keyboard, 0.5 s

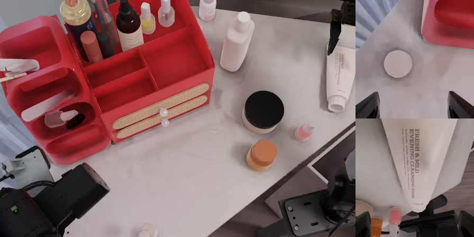R 355 737 416, -10 91 -40, 96 -1 -28, 83. L -222 748 130, -20 89 41, 85 -4 52, 65. Camera 829, 0 94 35, 100 0 0

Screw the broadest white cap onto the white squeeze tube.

R> a1 s1 l1 L> a9 w3 k6 q6 l2 x1
